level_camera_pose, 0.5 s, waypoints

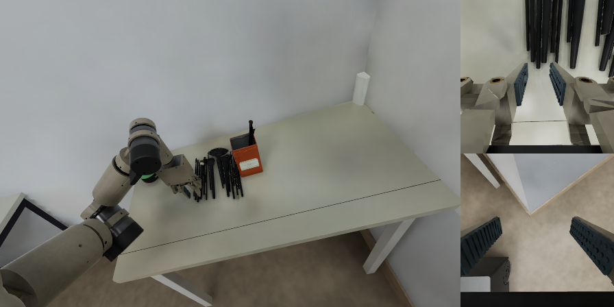R 472 827 -90, 22 91 35, 87 -2 -50, 76. L -273 571 407, -2 99 10, 100 1 8, 27. Base. Head 32 50. Camera 624, -18 70 69, 97 25 0
R618707228522591535587498450076 L432643352498599510600501508027 B500500500 E500500

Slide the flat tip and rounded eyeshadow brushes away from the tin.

L430648349501600491600500506027
